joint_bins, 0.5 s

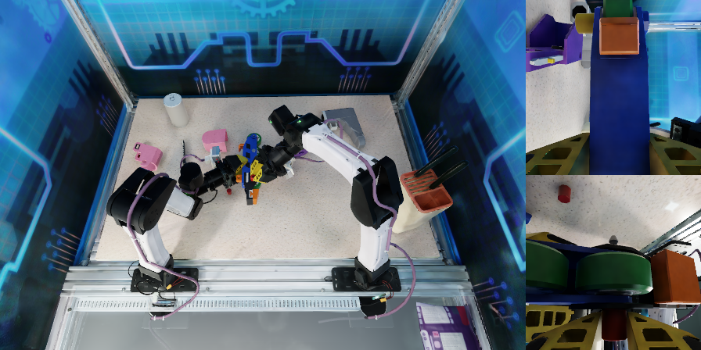R joints 34 110 95 -62 -47 109, 269 26 180, -28 69 -67, -93 -36 2, 15. L joints -22 104 26 77 38 -90, 335 62 146, 51 -86 -3, 2 -2 100, 33. Camera -164 -8 951, 49 1 -87, 0 -100 -2

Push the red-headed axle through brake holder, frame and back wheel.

125 127 132 121 129 124 85 128 128 129 126 129 127 52
